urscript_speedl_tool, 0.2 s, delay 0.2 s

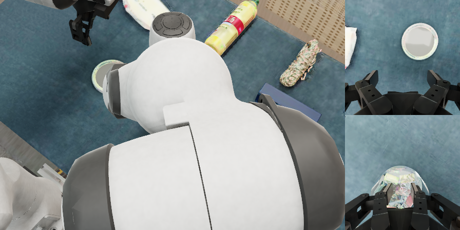R 3 849 411, 1 100 0, -1 0 -100, 33. L -192 770 588, 0 100 0, -43 0 -90, 85. Camera 902, 0 91 41, 100 0 0

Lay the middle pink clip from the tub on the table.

speedl(in_tool([0.000, 0.000, 0.000, 0.00, 0.00, 0.00]), a=5) # right
rq_move(155) # right
speedl(in_tool([0.000, 0.000, 0.000, 0.00, 0.00, 0.00]), a=5) # left
rq_move(1) # left
